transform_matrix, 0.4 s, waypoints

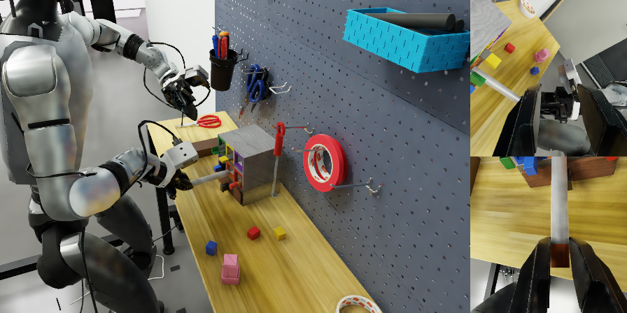R 221 -4 72, 63 38 -68, 27 -93 -26, 15. L 244 76 215, 22 -93 -30, -59 -38 72, 32. Camera 162 -711 605, 20 81 -55, 97 -24 0
right matrix: 0.723 0.273 0.634 0.221 0.020 -0.926 0.376 -0.004 0.690 -0.259 -0.676 0.072; gripper: 0.015
left matrix: 0.778 -0.587 0.223 0.244 -0.018 -0.375 -0.927 0.076 0.628 0.717 -0.302 0.215; gripper: 0.032

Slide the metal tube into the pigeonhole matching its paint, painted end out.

right matrix: 0.725 0.269 0.634 0.236 0.016 -0.927 0.375 -0.002 0.689 -0.262 -0.676 0.072; gripper: 0.000
left matrix: 0.778 -0.588 0.222 0.244 -0.018 -0.375 -0.927 0.076 0.628 0.717 -0.302 0.215
